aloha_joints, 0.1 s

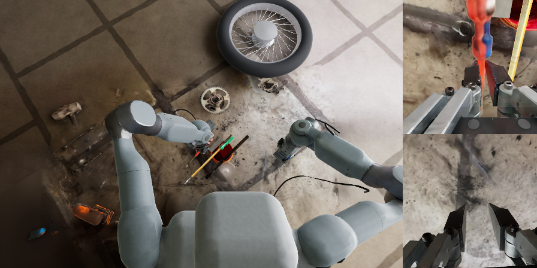R joints -1 28 -62 100 -20 2 -65, 377 -299 219, 0 0 -100, 70 71 0, 26. L joints -28 -77 114 -87 -131 30 -21, 401 85 154, 0 0 -100, -65 -76 0, 9. Camera 57 59 1498, 31 1 -95, 1 -100 -1
[-0.487, -1.340, 1.997, -1.520, -2.288, 0.526, -0.366, 0.09, -0.023, 0.486, -1.090, 1.753, -0.354, 0.041, -1.138, 0.26]

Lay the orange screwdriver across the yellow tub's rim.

[-0.506, -1.377, 1.947, -1.534, -2.330, 0.563, -0.415, 0.00, -0.023, 0.486, -1.090, 1.753, -0.354, 0.041, -1.138, 0.27]
